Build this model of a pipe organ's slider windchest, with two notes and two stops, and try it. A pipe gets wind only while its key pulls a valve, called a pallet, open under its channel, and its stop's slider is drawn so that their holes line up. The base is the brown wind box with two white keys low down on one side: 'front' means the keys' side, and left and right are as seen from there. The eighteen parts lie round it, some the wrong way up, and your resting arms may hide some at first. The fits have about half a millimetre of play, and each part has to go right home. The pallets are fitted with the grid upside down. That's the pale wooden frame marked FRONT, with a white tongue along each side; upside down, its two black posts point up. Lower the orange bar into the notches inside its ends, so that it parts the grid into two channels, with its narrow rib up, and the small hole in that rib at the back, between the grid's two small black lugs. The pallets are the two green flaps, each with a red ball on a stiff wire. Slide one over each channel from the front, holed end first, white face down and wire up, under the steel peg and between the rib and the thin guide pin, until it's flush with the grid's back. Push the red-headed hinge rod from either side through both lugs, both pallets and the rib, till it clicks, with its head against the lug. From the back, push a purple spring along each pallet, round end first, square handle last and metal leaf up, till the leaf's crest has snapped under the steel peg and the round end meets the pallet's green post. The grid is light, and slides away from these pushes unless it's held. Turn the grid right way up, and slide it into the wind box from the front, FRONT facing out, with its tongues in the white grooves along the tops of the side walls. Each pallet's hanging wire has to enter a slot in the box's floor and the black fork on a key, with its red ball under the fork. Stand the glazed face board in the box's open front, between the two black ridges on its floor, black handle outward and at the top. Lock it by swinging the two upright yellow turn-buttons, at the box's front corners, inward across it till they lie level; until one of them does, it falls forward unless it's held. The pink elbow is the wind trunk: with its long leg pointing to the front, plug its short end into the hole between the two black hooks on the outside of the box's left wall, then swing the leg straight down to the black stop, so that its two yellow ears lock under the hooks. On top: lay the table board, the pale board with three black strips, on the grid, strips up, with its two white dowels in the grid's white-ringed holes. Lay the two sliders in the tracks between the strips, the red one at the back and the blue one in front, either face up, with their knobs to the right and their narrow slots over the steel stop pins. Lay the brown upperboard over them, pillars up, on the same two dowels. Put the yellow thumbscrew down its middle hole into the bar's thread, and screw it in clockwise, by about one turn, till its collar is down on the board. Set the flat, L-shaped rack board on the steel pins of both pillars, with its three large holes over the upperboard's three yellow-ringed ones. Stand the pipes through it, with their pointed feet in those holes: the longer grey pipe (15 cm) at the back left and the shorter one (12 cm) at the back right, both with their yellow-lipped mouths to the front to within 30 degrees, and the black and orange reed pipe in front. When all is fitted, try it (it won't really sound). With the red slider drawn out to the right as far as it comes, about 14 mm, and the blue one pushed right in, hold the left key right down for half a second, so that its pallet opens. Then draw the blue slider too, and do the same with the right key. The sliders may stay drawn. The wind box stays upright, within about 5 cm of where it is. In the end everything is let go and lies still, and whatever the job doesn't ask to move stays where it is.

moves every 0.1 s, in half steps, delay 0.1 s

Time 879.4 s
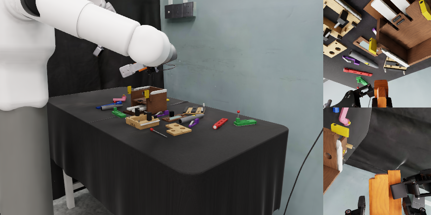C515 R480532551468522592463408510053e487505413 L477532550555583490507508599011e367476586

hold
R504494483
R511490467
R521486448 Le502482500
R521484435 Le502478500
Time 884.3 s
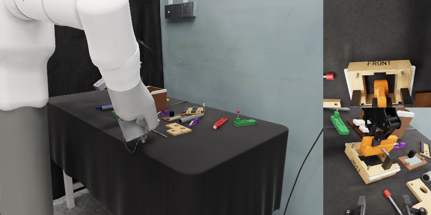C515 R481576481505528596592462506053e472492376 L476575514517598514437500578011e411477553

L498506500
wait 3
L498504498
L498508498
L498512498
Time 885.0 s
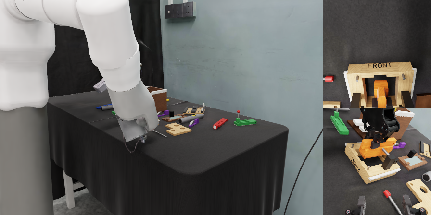C515 R481576481505528596592462506053e472492376 L475577513516598513437500578011e411478553

L500512500
L500514500
L500514500
L500514498
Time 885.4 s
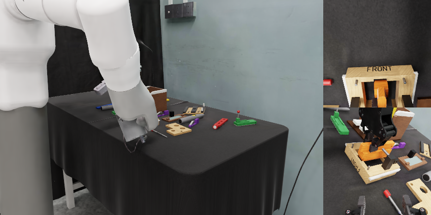C515 R481576481505528596592462506053e472492376 L475579514516598514437500578011e411480553

L500514498
L500512498e496520502
L500512500e496520504
L498512498
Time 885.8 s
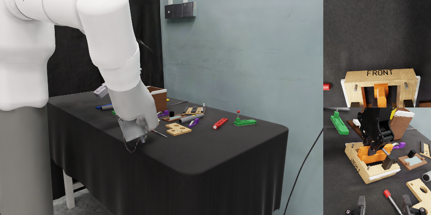C515 R481576481505528596592462506053e472492376 L476582513517598514437500578011e411482552

L498512500
L500512500
L500512500
L500506500
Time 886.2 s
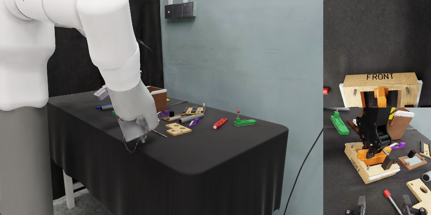C515 R481576481505528596592462506053e472492376 L475584513516598514437500578011e411484552

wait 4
L500500500
hold
hold
hold
L500500500500500500514
L500500500500500500510
L500500500500500500508
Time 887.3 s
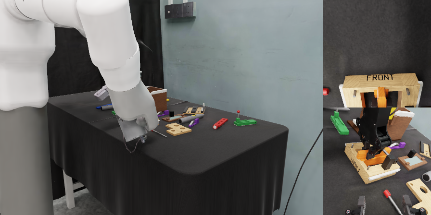C515 R481576481505528596592462506053e472492376 L475584513516598513437500578020e411484552

hold
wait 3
L498484498
L496466496
L493440495
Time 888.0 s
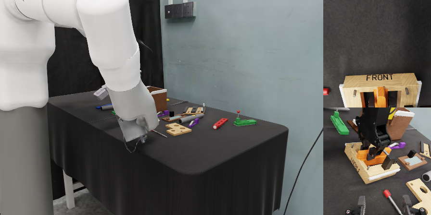C515 R481576481505528596592462506053e472492376 L475582513516598514437499578020e411483553

L489424493
L474430525493502507500
L458444559488504515500
L448474600486500518500
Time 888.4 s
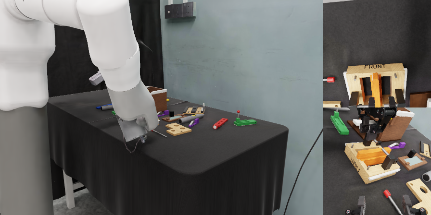C515 R481576481505528596592462506053e472492376 L469569517510599509439499579020e406475560

L445496612486500518500e438468565
L440504621486500520500e439466557
L442496625488502517500
L446492618488500517500
